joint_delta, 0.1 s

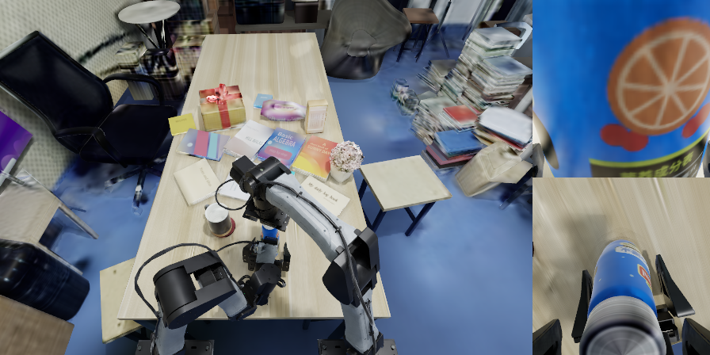R joints 41 114 117 -89 8 63, 305 -14 202, 14 -5 -99, -38 -93 0, 74. L joints -59 111 28 61 -47 -16, 300 -13 65, 95 -17 -26, -18 -98 0, 98. Camera -83 -16 877, 63 1 -78, 0 -100 -2

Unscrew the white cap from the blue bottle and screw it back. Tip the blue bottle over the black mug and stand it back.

R500500501500500500496 L500500500500500500496
